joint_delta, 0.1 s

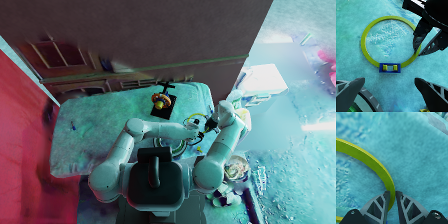R joints -1 -53 -66 -50 -137 39 -46, 415 -335 15, -15 31 -94, -90 -43 0, 11. L joints 16 -105 18 -69 -131 18 58, 383 -240 85, 40 -24 -89, -51 -86 1, 78. Camera -169 -33 1320, 50 -3 -86, -5 -100 0

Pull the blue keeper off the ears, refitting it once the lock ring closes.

R500500500500500500500489 L512490512528514499480488
